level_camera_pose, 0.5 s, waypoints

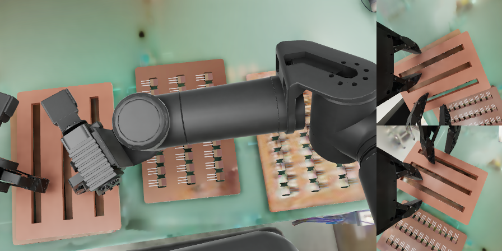R -190 807 114, -18 98 2, 82 14 55, 68. L -339 807 101, 12 99 0, 94 -11 -31, 68. Camera 873, -3 97 25, 100 3 0
R453702278482598502582514555068 L415702275512599500594489469068

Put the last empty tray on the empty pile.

R446701276480598500581517556065 L417702274517599500593484468065
